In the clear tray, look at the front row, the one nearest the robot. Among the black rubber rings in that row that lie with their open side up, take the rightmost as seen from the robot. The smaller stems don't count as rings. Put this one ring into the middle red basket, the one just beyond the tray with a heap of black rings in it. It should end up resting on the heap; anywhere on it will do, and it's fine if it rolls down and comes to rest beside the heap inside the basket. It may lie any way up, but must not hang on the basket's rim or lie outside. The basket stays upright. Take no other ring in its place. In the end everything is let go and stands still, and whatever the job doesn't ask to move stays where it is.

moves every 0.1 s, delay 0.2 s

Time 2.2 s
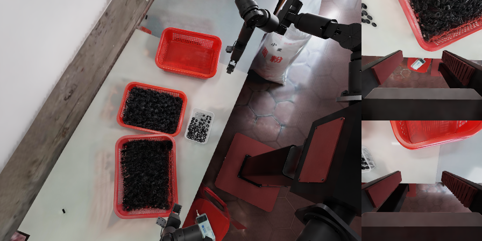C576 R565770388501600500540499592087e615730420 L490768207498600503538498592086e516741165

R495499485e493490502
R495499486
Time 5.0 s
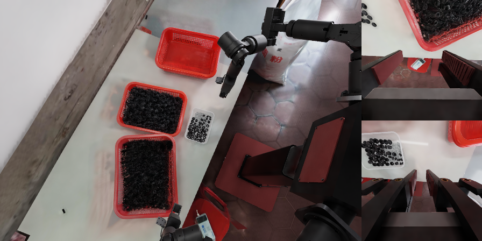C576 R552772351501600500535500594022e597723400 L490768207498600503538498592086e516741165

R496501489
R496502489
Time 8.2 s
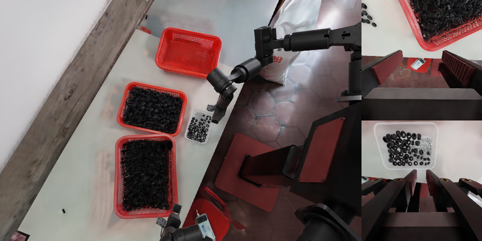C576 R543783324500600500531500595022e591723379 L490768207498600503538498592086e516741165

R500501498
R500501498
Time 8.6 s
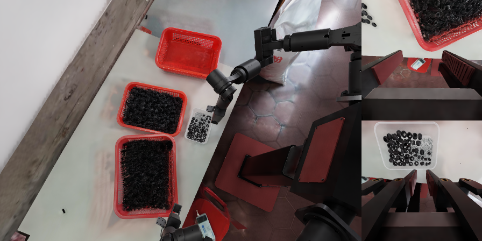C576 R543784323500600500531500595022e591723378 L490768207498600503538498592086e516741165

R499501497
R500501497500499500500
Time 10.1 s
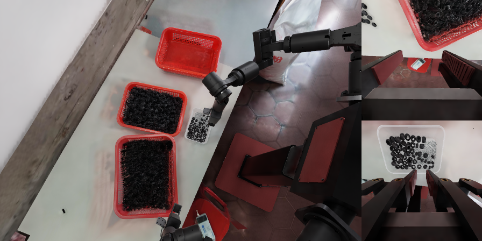C576 R538787321500600500530500595022e590722375 L490768207498600503538498592086e516741165

R495512499500501500500
R495511499
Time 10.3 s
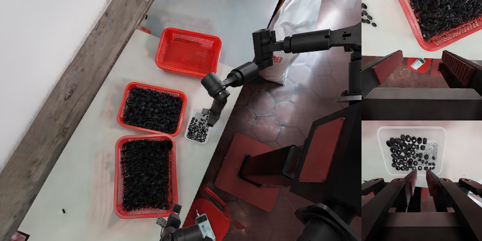C576 R537788321500600500530500595022e590722375 L490768207498600503538498592086e516741165

R496509499
R499509499
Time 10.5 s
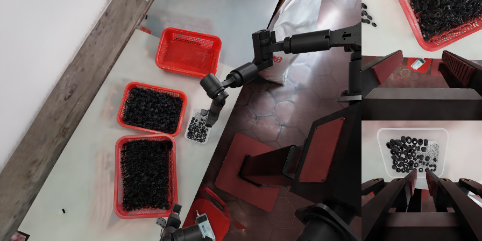C576 R536790320500600500531500595022e590722374 L490768207498600503538498592086e516741165

R500509499
R500509500
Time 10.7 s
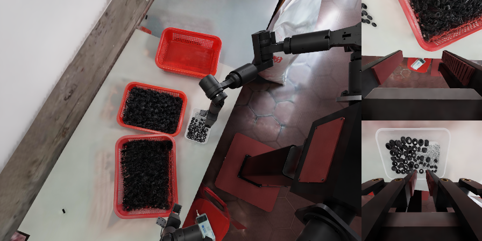C576 R535792320499600500531500595022e590723374 L490768207498600503538498592086e516741165

R500508500
R500507500
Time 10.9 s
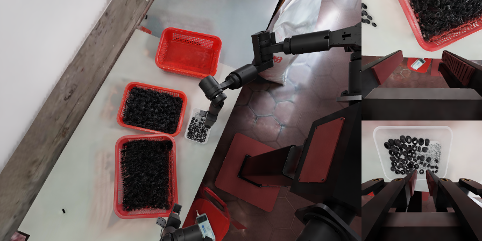C576 R535794320500600500531500595022e591724374 L490768207498600503538498592086e516741165

R500507499500501500500
R500506500
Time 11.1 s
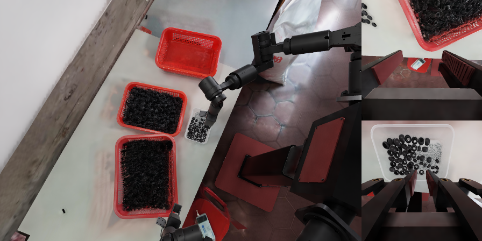C576 R535796320500600500531500595022e591724374 L490768207498600503538498592086e516741165

R501505500
R501505500
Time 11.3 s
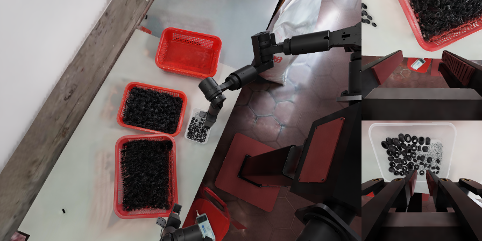C576 R535796320499600500531500595022e591725374 L490768207498600503538498592086e516741165

R500504500
R500503500
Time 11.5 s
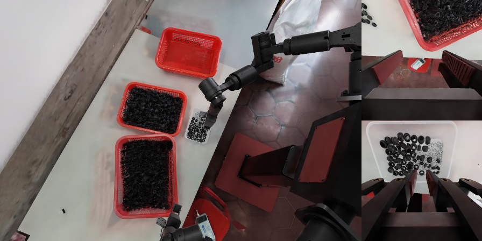C576 R535797320500600500531500595022e591725374 L490768207498600503538498592086e516741165

R501503500
R501503500
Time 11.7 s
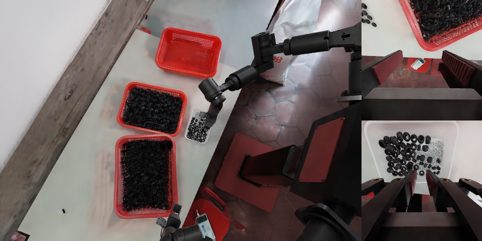C576 R535798320500600500531500595022e592725374 L490768207498600503538498592086e516741165

R501503500
R500503499
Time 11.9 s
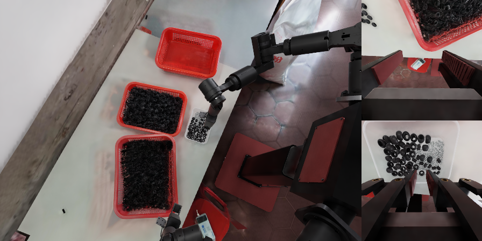C576 R535799320500600500531500595022e592725374 L490768207498600503538498592086e516741165

R500503500
R500502500
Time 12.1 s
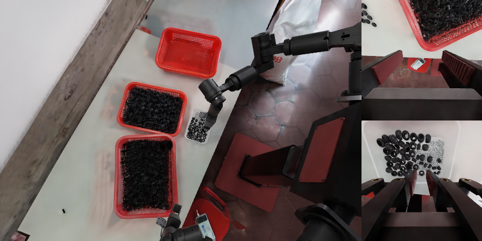C576 R535800320500600500532500595022e592726374 L490768207498600503538498592086e516741165

R501502500
R501503500
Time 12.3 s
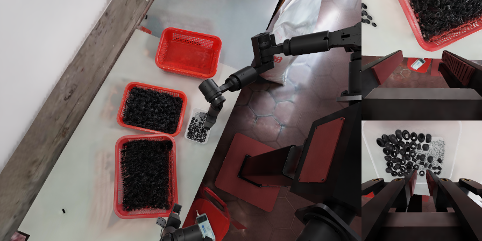C576 R535800320500600500532500595022e592726374 L490768207498600503538498592086e516741165

R501503500
R500503500
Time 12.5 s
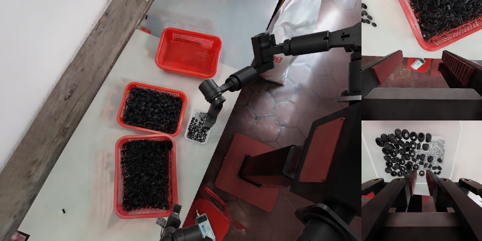C576 R535801320500600500532500595022e592726374 L490768207498600503538498592086e516741165

R500503500
R500502500
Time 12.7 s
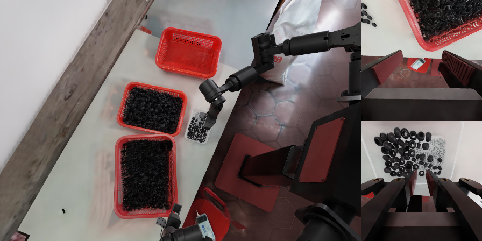C576 R535801320500600500532500595022e592726374 L490768207498600503538498592086e516741165

R501502500
hold
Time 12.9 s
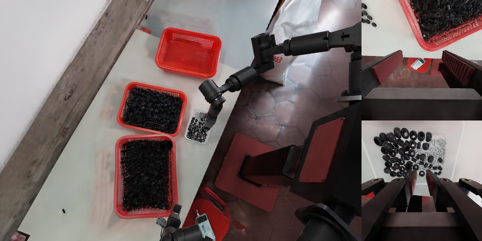C576 R535801320500600500532500595022e593727374 L490768207498600503538498592086e516741165

hold
hold
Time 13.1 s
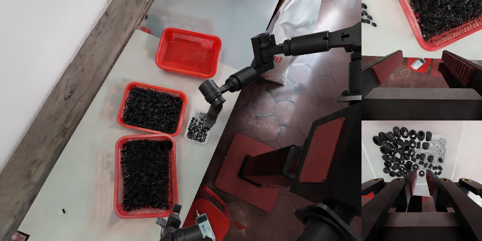C576 R536802320500600500532500595022e593727374 L490768207498600503538498592086e516741165

hold
R500501500500501500490
R500502500500501500490
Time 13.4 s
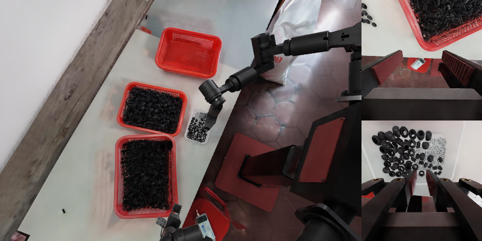C576 R536802320500600500532500595022e593727374 L490768207498600503538498592086e516741165

R501503500500500500492
hold
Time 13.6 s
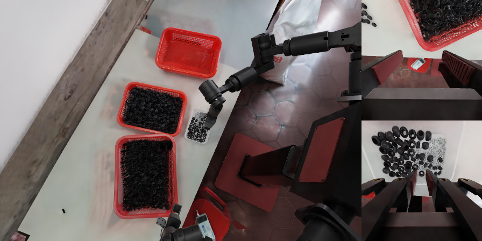C576 R536802320500600500532500595016e593727374 L490768207498600503538498592086e516741165

R500502500
R500502500
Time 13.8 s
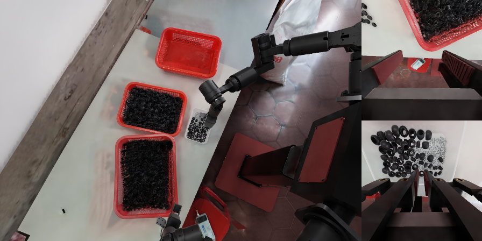C576 R536803320500600500532500595011e593727374 L490768207498600503538498592086e516741165

R500502500
R500502500
